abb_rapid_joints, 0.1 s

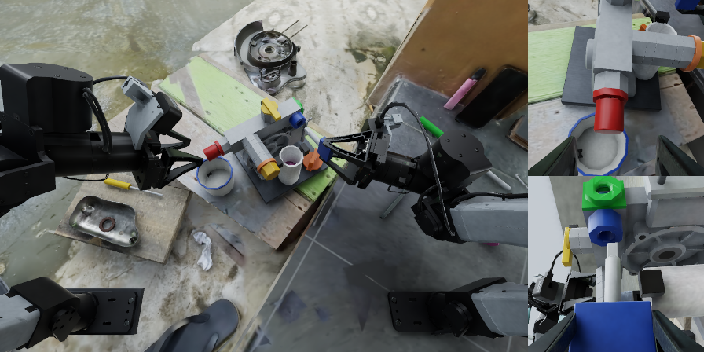R joints 18 91 18 66 -50 87, 281 -124 285, 37 93 -7, -5 -5 -100, 45. L joints -27 68 47 -23 28 13, 259 128 319, 36 -70 -61, -82 -55 15, 50. Camera 54 0 692, 39 0 -92, 0 -100 0
T_ROB_R: MoveAbsJ [17.6,90.9,18.5,66.4,-50.3,87.2], vmax, fine, tool0;
T_ROB_R: g_MoveTo 45.5;
T_ROB_L: MoveAbsJ [-27.2,67.8,47.4,-23.4,27.6,13.0], vmax, fine, tool0;
T_ROB_L: g_MoveTo 49.7;

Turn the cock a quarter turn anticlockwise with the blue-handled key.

T_ROB_R: MoveAbsJ [18.4,92.3,19.5,68.1,-49.8,87.3], vmax, fine, tool0;
T_ROB_R: g_MoveTo 0.0;
T_ROB_L: MoveAbsJ [-27.9,65.7,47.5,-25.4,23.8,20.8], vmax, fine, tool0;
